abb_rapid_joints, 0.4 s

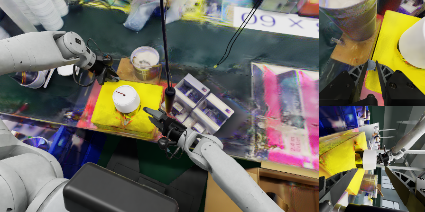R joints -65 -40 23 -114 -52 -15 -1, 311 98 170, 25 95 -19, 5 19 98, 81. L joints 157 26 -120 -86 -63 10 -38, 439 319 102, 23 -40 -88, -86 -50 0, 25. Camera 115 -32 818, 35 14 -93, 38 -92 0
T_ROB_R: MoveAbsJ [-65.1,-39.8,22.7,-113.9,-52.3,-14.6,-0.7], vmax, fine, tool0;
T_ROB_R: g_MoveTo 80.6;
T_ROB_L: MoveAbsJ [157.0,25.5,-120.3,-85.8,-63.2,10.2,-38.0], vmax, fine, tool0;
T_ROB_L: g_MoveTo 25.3;

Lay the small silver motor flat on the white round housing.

T_ROB_R: MoveAbsJ [-65.1,-38.0,23.4,-115.6,-51.4,-14.9,-1.0], vmax, fine, tool0;
T_ROB_R: g_MoveTo 82.2;
T_ROB_L: MoveAbsJ [156.9,25.6,-120.3,-85.8,-63.3,10.2,-38.0], vmax, fine, tool0;
T_ROB_L: g_MoveTo 0.0;
